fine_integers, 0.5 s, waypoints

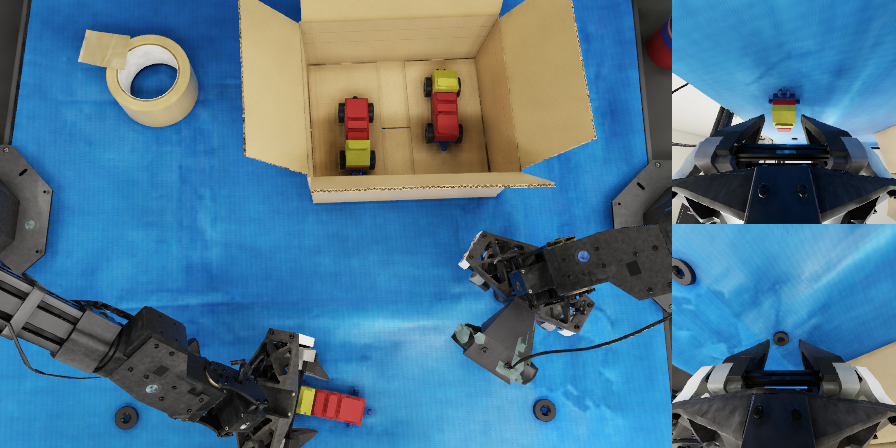R -75 -223 23, 0 0 -100, 55 84 0, 44. L -219 22 27, -11 -51 -85, 98 -19 -1, 55. Camera -162 14 789, 21 -2 -98, 2 -100 2
-7538,-22259,2307,-8997,-30056,-31,4400,-21948,2240,2735,21103,17460,-5979,5494

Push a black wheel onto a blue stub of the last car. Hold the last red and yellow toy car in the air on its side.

-7700,-22499,1655,-8884,-30216,232,4360,-21952,2240,2744,21104,17455,-5994,5604
